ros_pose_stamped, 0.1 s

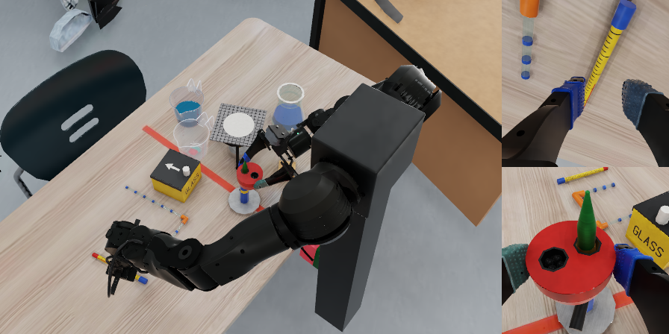R 251 -10 134, 32 89 -34, 94 -34 1, 62. L 344 318 61, 27 0 -96, -42 90 -11, 29. Camera -186 544 1206, 35 -44 -83, -78 -63 1
right_pose: {position: {x: 0.2508, y: -0.0102, z: 0.1343}, orientation: {x: -0.667, y: -0.472, z: -0.473, w: 0.330}}
right_gripper: {position: 0.0617}
left_pose: {position: {x: 0.3445, y: 0.3179, z: 0.0614}, orientation: {x: -0.224, y: 0.965, z: -0.028, w: 0.132}}
left_gripper: {position: 0.0293}

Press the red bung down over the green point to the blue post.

right_pose: {position: {x: 0.2449, y: -0.0144, z: 0.1177}, orientation: {x: -0.676, y: -0.477, z: -0.457, w: 0.328}}
right_gripper: {position: 0.0214}
left_pose: {position: {x: 0.3444, y: 0.3179, z: 0.0613}, orientation: {x: -0.223, y: 0.965, z: -0.028, w: 0.131}}
left_gripper: {position: 0.0298}
